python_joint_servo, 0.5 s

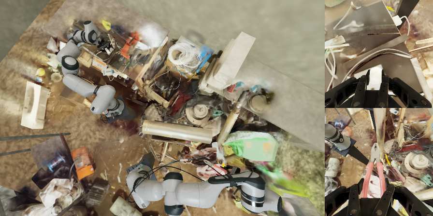R joints 5 39 -41 -52 32 59 -143, 588 -481 401, -32 30 -90, 86 50 -14, 59. L joints -56 -68 119 -87 54 107 132, 132 988 26, 4 -23 -97, -99 -17 0, 32. Camera 346 -29 1394, 6 13 -99, 91 -41 0
right.servo_j([0.087, 0.681, -0.709, -0.902, 0.565, 1.033, -2.488])
right.gripper.move(0.059)
left.servo_j([-0.969, -1.193, 2.071, -1.524, 0.941, 1.860, 2.308])
left.gripper.move(0.032)

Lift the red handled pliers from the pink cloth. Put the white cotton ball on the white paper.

right.servo_j([0.125, 0.618, -0.726, -0.969, 0.545, 1.048, -2.480])
right.gripper.move(0.019)
left.servo_j([-0.982, -1.218, 2.065, -1.498, 0.952, 1.845, 2.301])
left.gripper.move(0.000)
